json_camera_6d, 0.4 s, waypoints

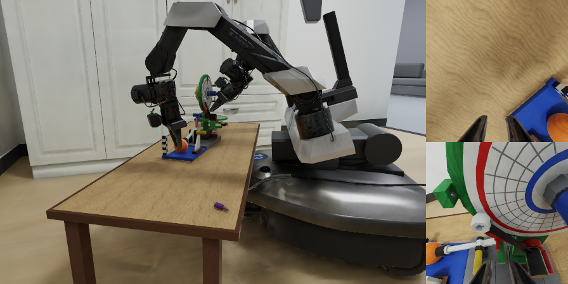R -1 -131 1088, -68 63 37, 32 -20 93, 20. L -111 5 857, 16 90 40, -48 -28 83, 22. Camera 600, 0 -97 -25
{"right": {"position": [-0.001, -0.131, 1.088], "rotation": [-0.657, -0.751, 0.061, 0.319, -0.204, 0.925], "gripper": 0.020}, "left": {"position": [-0.111, 0.005, 0.857], "rotation": [-0.861, 0.326, -0.390, -0.482, -0.280, 0.830], "gripper": 0.022}}

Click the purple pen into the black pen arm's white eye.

{"right": {"position": [-0.001, -0.131, 1.088], "rotation": [-0.657, -0.751, 0.061, 0.319, -0.204, 0.925], "gripper": 0.020}, "left": {"position": [-0.098, 0.026, 0.806], "rotation": [-0.590, 0.339, -0.733, -0.773, 0.023, 0.634], "gripper": 0.023}}
